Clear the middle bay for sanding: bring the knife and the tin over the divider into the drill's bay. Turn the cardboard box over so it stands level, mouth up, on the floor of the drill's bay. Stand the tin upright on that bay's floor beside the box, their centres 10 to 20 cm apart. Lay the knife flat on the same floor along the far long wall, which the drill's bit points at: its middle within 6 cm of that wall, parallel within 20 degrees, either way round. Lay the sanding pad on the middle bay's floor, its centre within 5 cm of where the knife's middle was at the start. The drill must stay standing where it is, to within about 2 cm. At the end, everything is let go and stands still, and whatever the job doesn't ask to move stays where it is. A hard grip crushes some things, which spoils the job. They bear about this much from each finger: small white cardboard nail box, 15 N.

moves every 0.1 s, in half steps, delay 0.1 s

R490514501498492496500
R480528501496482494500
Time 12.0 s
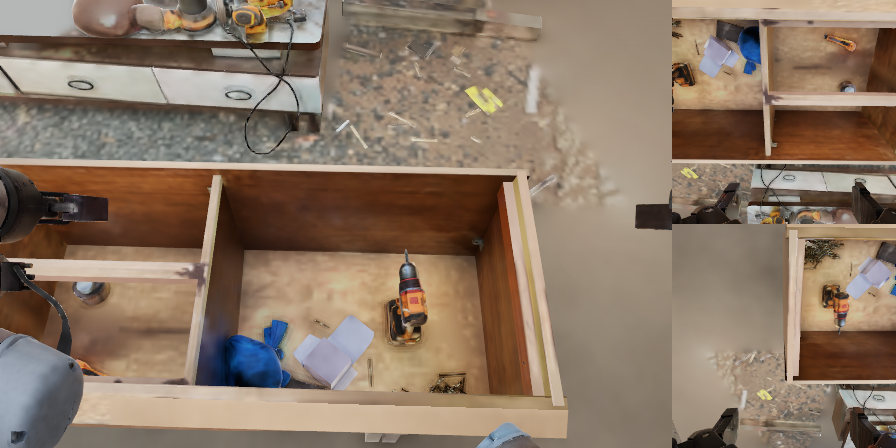C562 R600650332500588548400498504087 L417652337501589545400500503087

R456562503493460487500
R434592503487442481500
R411626506484420475500
R393650505482404471500
R383668504480394471500
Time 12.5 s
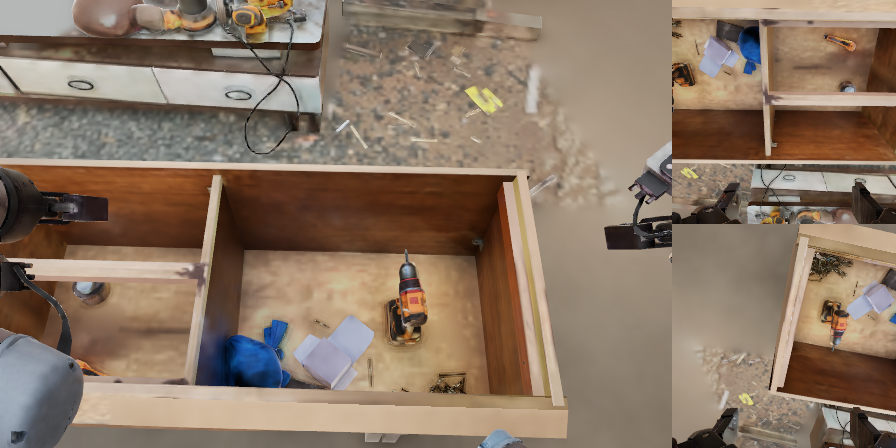C562 R593660332496590543402505481087 L417652337501589545400500503087

R375676503480388471500
R374682501480384473500
R372684501480382475500
R372686499480380477500
R372686497479380479500
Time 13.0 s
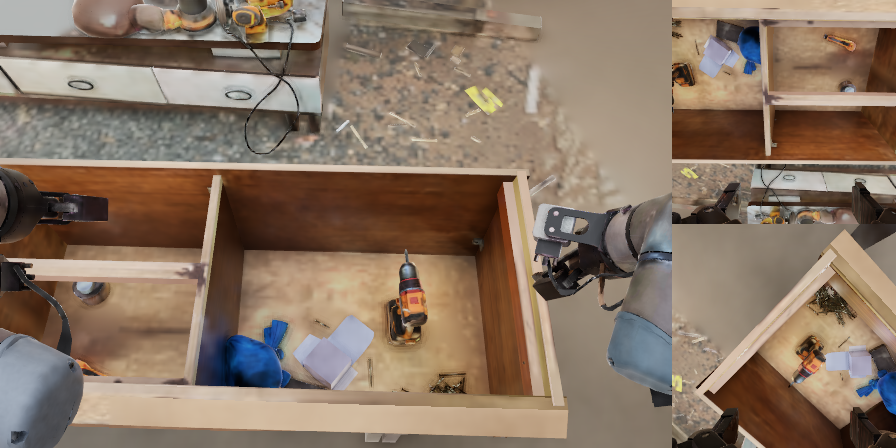C562 R575686333489595529430513430087 L417652337501589545400500503087

R374688497479378481500
R374688495477378480500
R376690495477378482500
R376690495477376484500
R378690495475376486500
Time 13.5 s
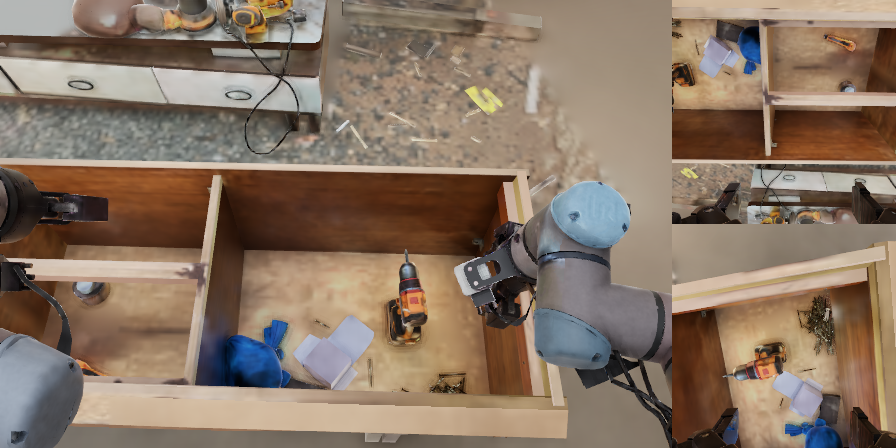C562 R556714333487599510487508401087 L417652337501589545400500503087

R380690496475374488500
R380692496475374490500
R382690500474374492500
R384692500472374494500
R384692502470374494500
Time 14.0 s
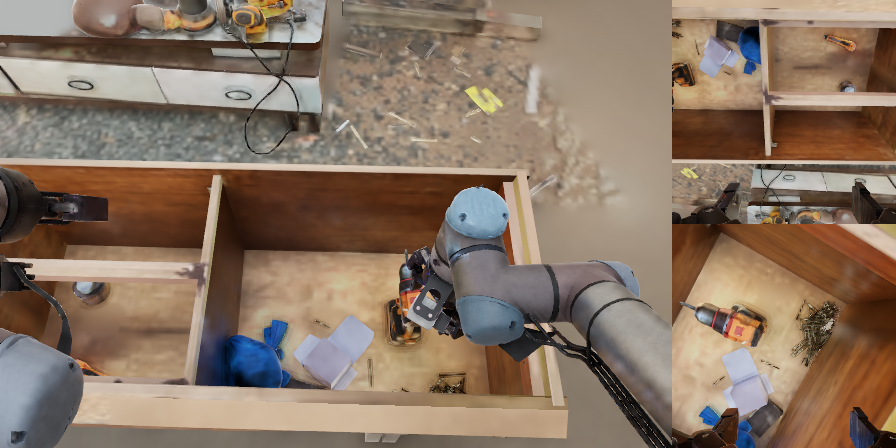C562 R538743333493599489550494414087 L417652337501589545400500503087

R385694504468372496500
R385694504468372498500
R387694506466372500500
R387694508464372501500
R389694510462372501500
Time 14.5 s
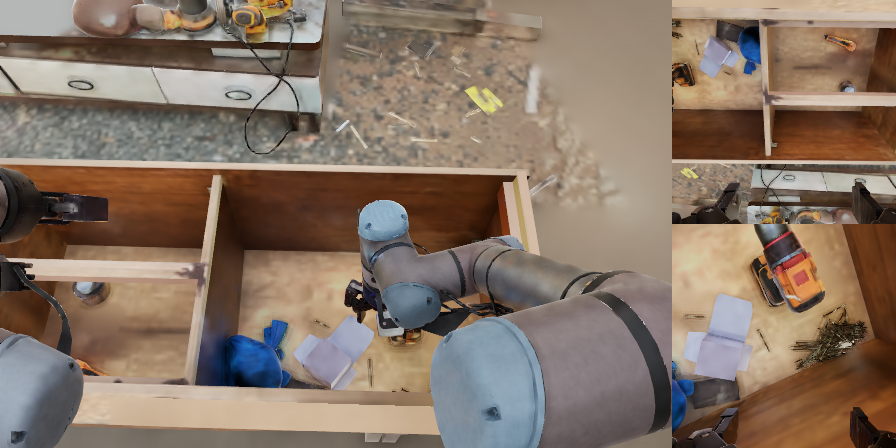C562 R521771334508596473592483465087 L417652337501589545400500503087

R389694512460372503500
R389694514458372505500
R389694516455372507500
R393684517455378509500
R399674517455384509500
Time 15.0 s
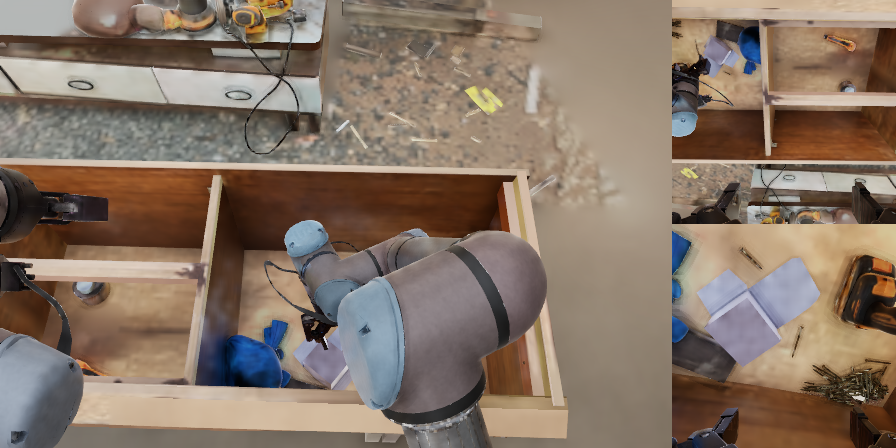C562 R505800336527590466593485533087 L417652337501589545400500503087

R417644514461406507500
R433616511468424506500
R455576507478450504500
R474548504486470503500
R486526501492484501500
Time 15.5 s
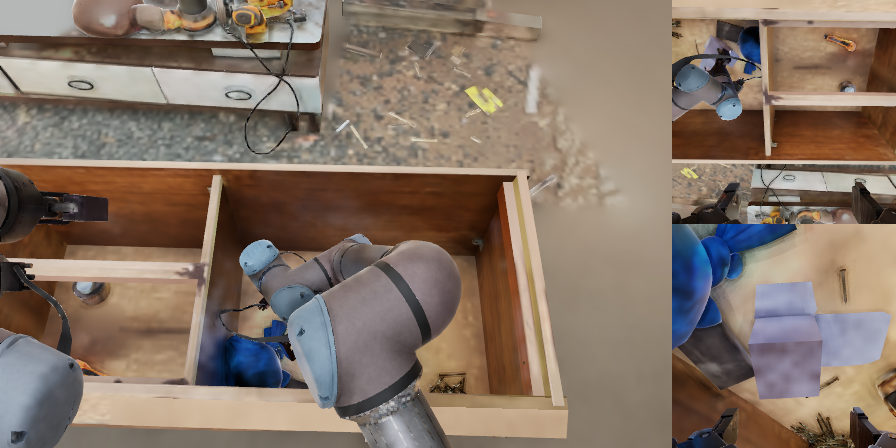C562 R493819338540585465569497572087 L417652337501589545400500503087

R494512500496492500500
R496506500
R498504500
hold
hold
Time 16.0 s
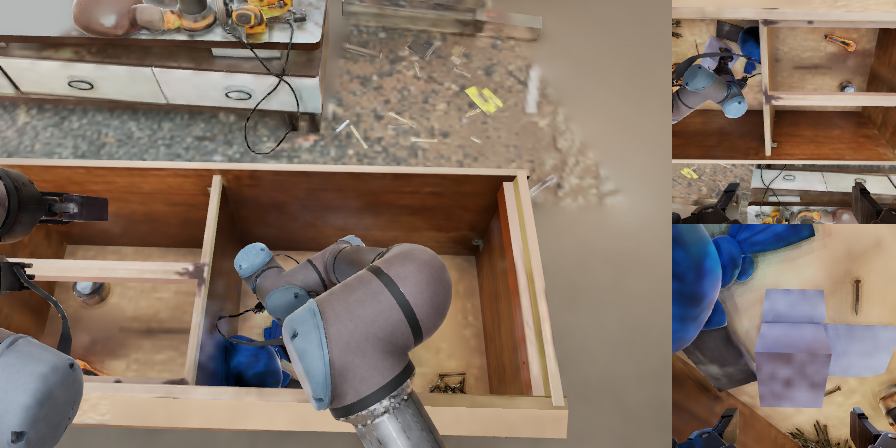C562 R492822339542584465564500577087 L417652337501589545400500503087

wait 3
R500520500
R500542502
R500570502
R500594502
R500592502
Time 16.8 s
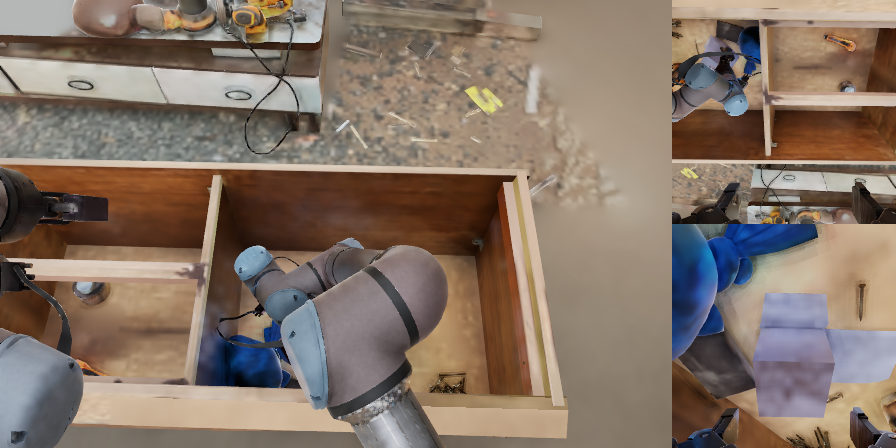C562 R491827339542584465564500577087 L417652337501589545400500503087

R500584502
R500560502
R500540502
R500522502500500500489
R500512500500500500489
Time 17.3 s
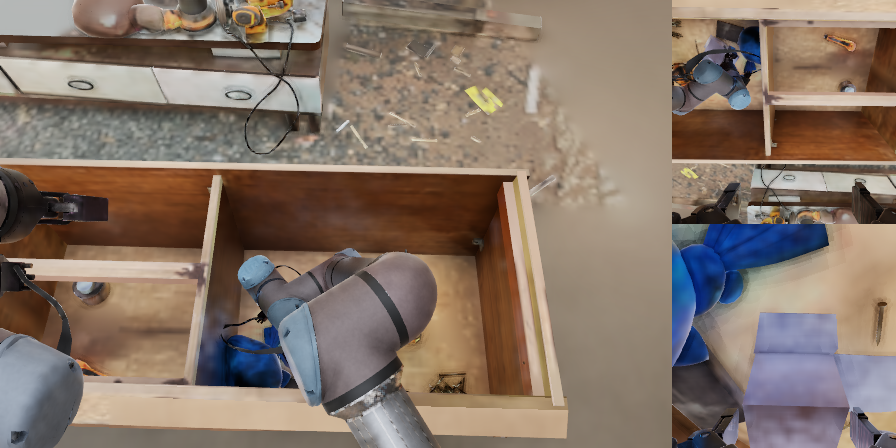C562 R491838339542584465564500577087 L417652337501589545400500503087

R500506500500500500489
hold
R500502500500500500493
hold
hold
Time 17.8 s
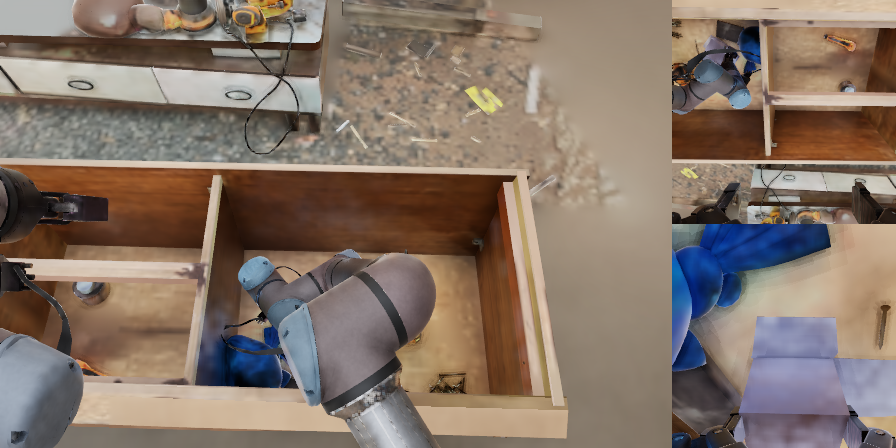C562 R491839339542584465564500577077 L417652337501589545400500503087

R504490498
R508482495
R513466489
R517452485
R516452499508500501500
R513456513514500499500
R509456547534504496500
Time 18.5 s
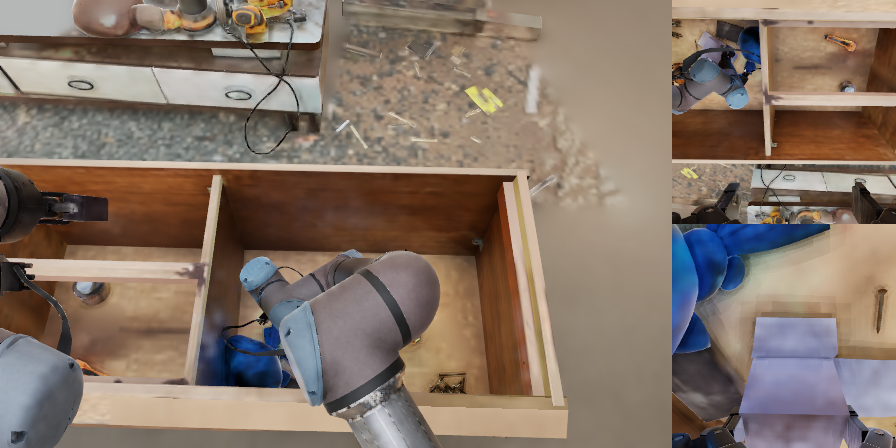C562 R493835337543584466564499577077 L417652337501589545400500503087

R505454577553506494500
R500444614581516492500
R498436644603524491500
R496430668625540495500
R497426682638552502500
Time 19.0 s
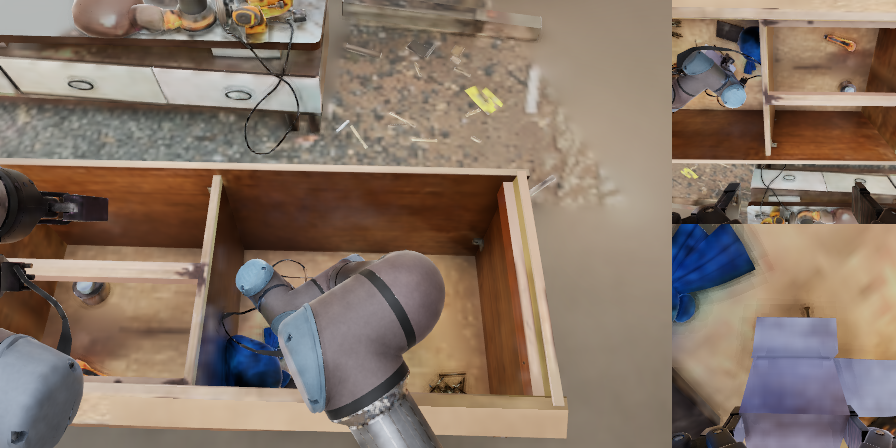C562 R494829350545589491567474569077 L417652337501589545400500503087

R499432682647566514500
R502440679651576527500
R507462659648582540500
R512476643643584552500
R513494625634580562500
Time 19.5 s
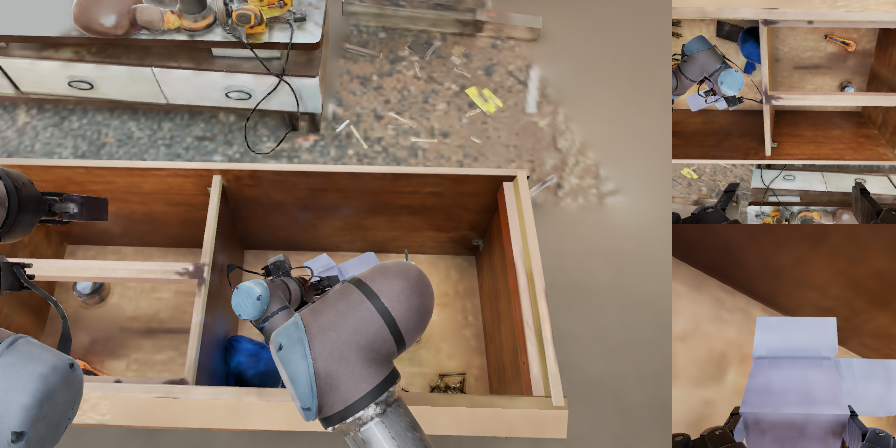C562 R494821378544579541585448510077 L417652337501589545400500503087

R516508609625576569500
R516516585604562563500
R515522565582550556500
R513518541555532538500
R508512525532520524500
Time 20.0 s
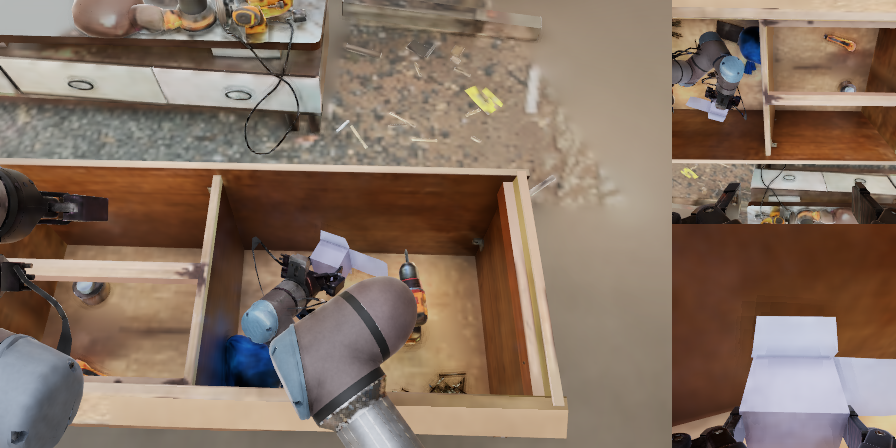C562 R495822393543559569589487456077 L417652337501589545400500503087

R505506512517510513500
R504502506508506507500
R502500504
hold
hold
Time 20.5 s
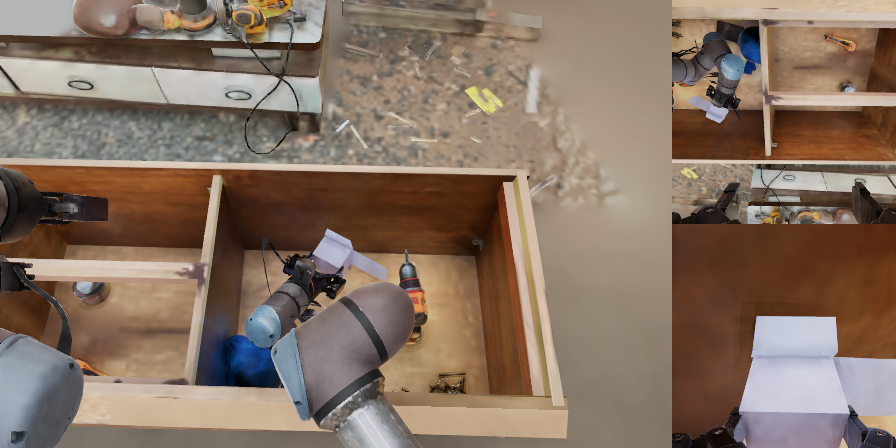C562 R496823396543555572586500449077 L417652337501589545400500503087

hold
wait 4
R500512500
R500524502502498500500
R498540498
R498552494
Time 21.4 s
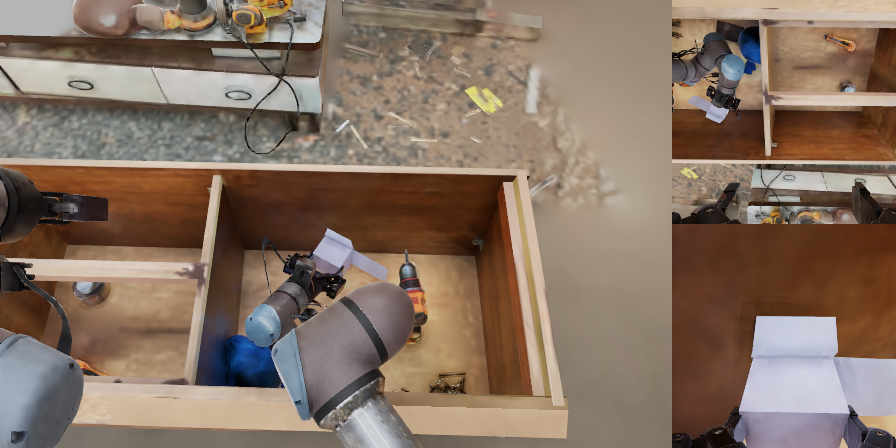C562 R496824396543555572586500449077 L417652337501589545400500503087

R495556490498500502500
R491558483
R486558477492500505500
R482558471487500507500
R480554467483500509500
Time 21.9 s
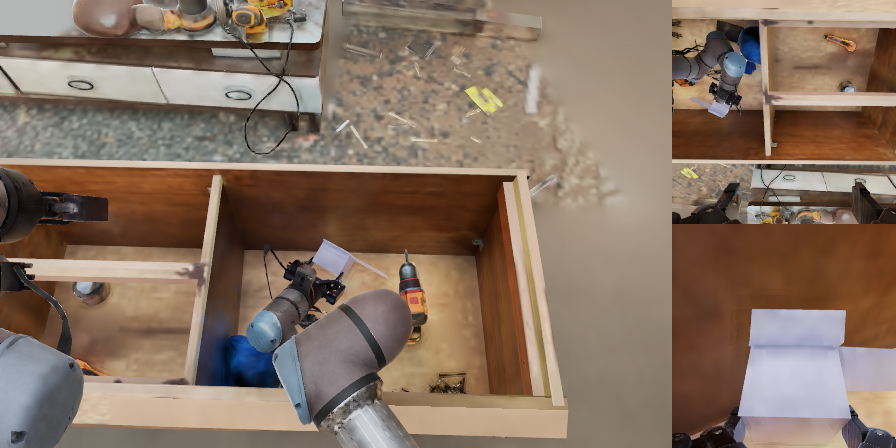C562 R496832395542556571586500449077 L417652337501589545400500503087

R478550464481500511500
R480544465477500512500
R480534469477500514500
R480528471477500514500
R482526473477500514500
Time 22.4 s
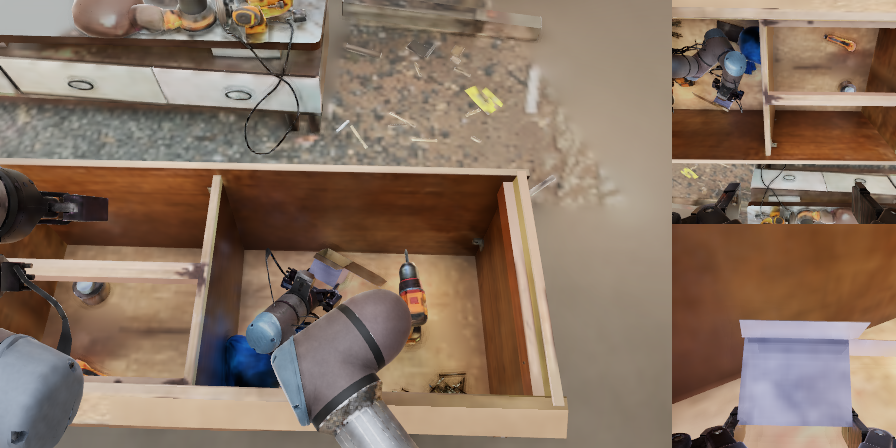C562 R493839390540564566586500449077 L417652337501589545400500503087

R486526475477500514500
R486528477475500514500
R487530479477500514500
R487532481479500513500
R491524485485500509510
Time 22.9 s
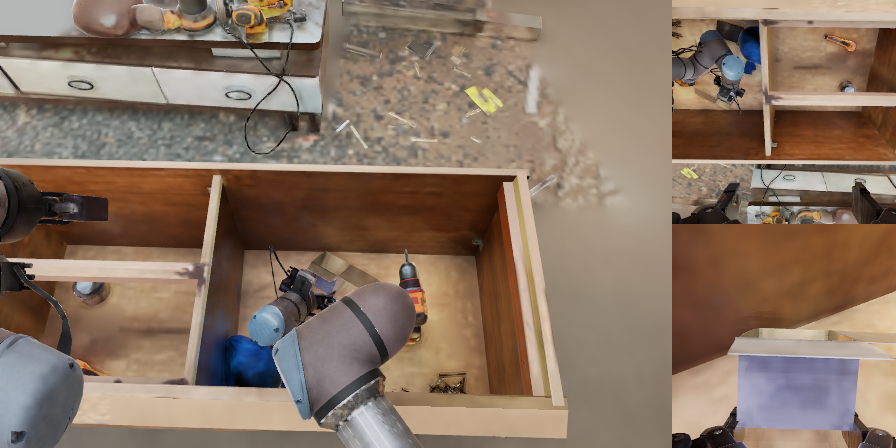C562 R491843386534574557586499449077 L417652337501589545400500503087

R495516492491500507510
R496510496496500504510
R498504498498500502510
R498502500500500502507
hold
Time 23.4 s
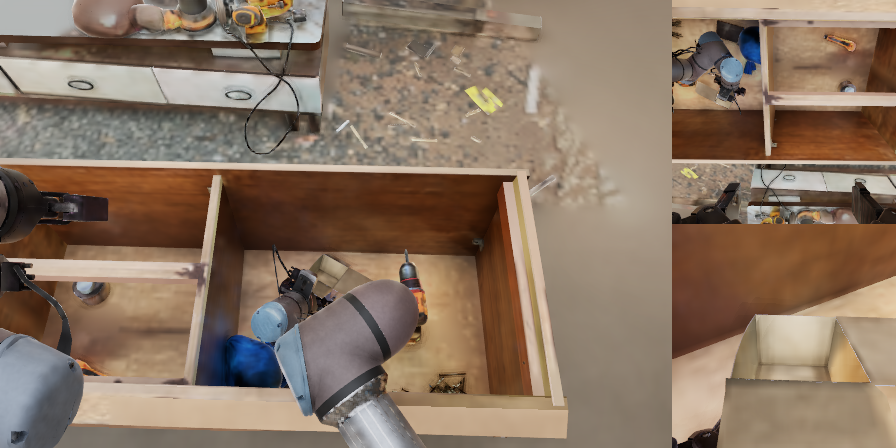C562 R490846384531579553586500449087 L417652337501589545400500503087

hold
hold
hold
hold
hold
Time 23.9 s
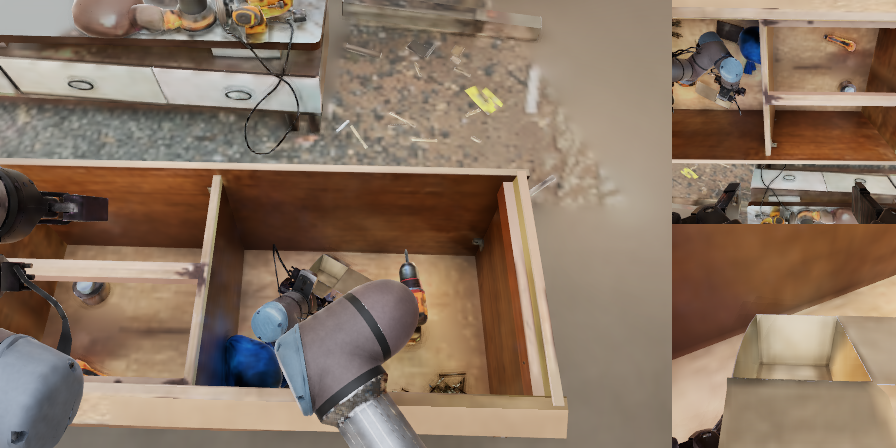C562 R490846385531579553586500449087 L417652337501589545400500503087

R493500485496500502500 L502516500498508500500
R486500473492498503500 L502532500498518498500
R473496454481494509500 L506572500496538496470
R460490439473488514500 L508608499494556494470
R457478433467484516500 L510650499495578490470
R457466433463478517500 L512682497497596488490
R460446443465476516500 L512702495501608484479
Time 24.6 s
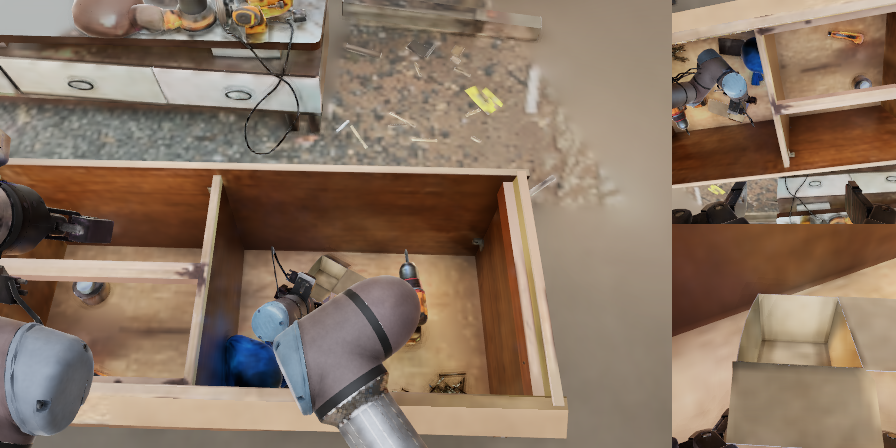C562 R487846379526584547587500452087 L418661337511590542402502521079

R465430455469476514500 L511714491505614480495
R488420465475486512500 L509718489512618479500
R510414471479494513500 L507720486518618475500
R546394469481508513500 L503722486524618474500
R576378467481520513500 L501722484530618472500
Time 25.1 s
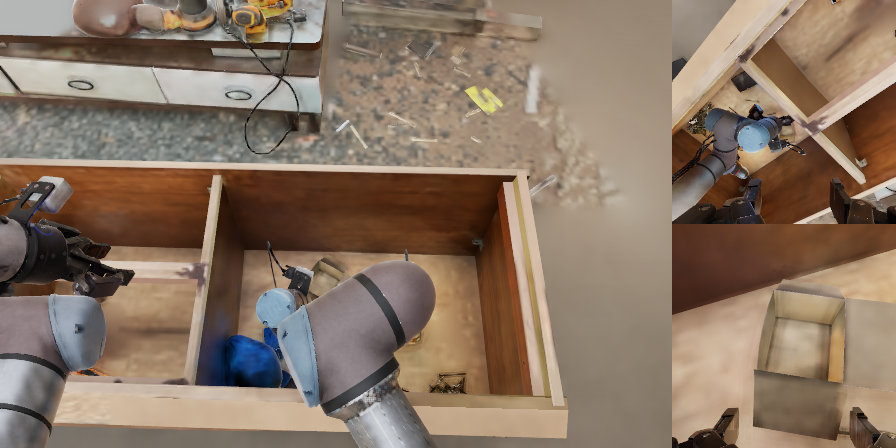C562 R482836371514593533592500461087 L420696336542587526435509575057

R601358461481530515500 L497722484536616472500
R619344456481536515500 L495722482540614471500
R630334451483538515500 L493724479546612469500
R636330447483540515500 L490726477551610465500
R638328446485540513500 L488728473553606464500
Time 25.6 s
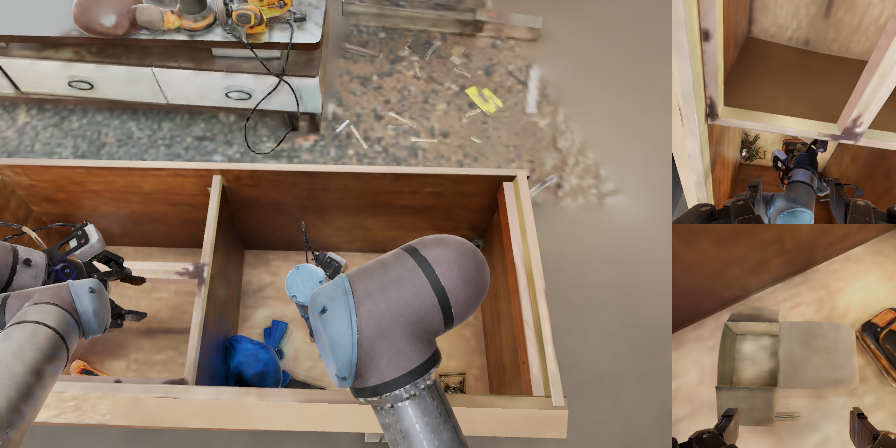C562 R497815365511597522585502448087 L419729334564576507490499600057

R640328444487540513500 L488730471557604460500
R640330442489540513500 L489728461555596458500
R642330442489540511500 L489724453553590456500
R642330442491538511500 L494718441548578451500
R642330442491538511500 L498710436542570451500
